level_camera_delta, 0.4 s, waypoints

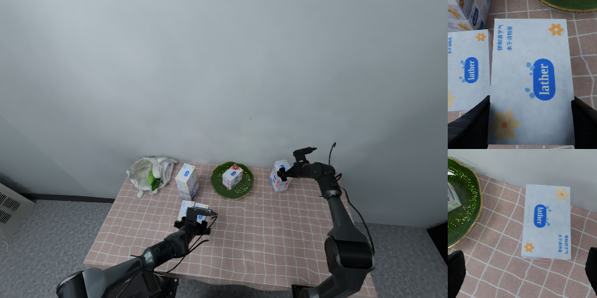R 308 723 485, -18 82 55, 95 1 30, 99. L -110 812 281, 12 80 59, 98 0 -21, 56. Camera 962, 0 76 65, 100 -1 0

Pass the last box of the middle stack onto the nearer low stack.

R517517509497510500501 L483500498501490499460
